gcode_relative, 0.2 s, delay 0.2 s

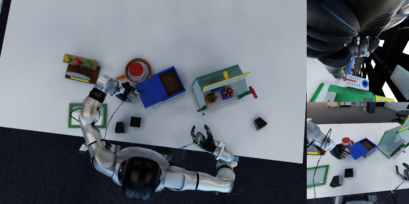R 219 -208 62, 95 29 7, 29 -96 3, 39, tips -14 -71 135, -14 -123 132, 0 -81 80, 14 -82 76, 29 -85 72. L 310 65 55, -4 -100 -7, 2 7 -100, 5, tips -4 83 129, -8 101 127, -1 80 80, 14 84 74, 31 84 74. Camera 85 -33 1461, 14 3 -99, 20 -98 0

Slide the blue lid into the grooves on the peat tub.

T1 G91 G1 X0.0 Y0.0 Z0.0 A0.0 B0.0 C0.0 S40.4
T2 G91 G1 X0.3 Y-1.4 Z-0.1 A0.0 B0.0 C0.0 S0.0
